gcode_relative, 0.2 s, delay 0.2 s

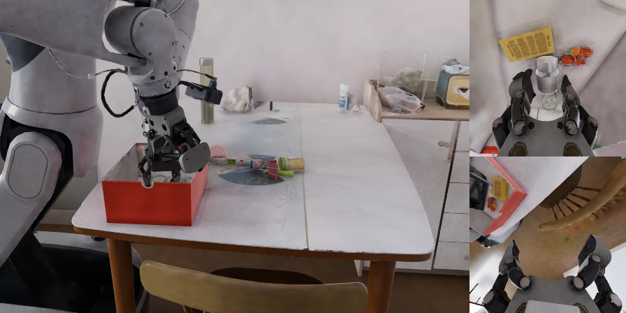R 373 -366 203, 17 20 -97, 76 -64 0, 119. L 264 -122 28, 4 -15 -99, -96 -28 0, 52. Camera 562 -1132 512, -11 93 -36, 99 11 0

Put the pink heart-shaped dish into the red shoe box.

T1 G91 G1 X0.0 Y0.0 Z0.0 A0.0 B0.0 C0.0 S120.6
T2 G91 G1 X5.7 Y18.5 Z38.5 A1.3 B0.4 C3.3 S52.6
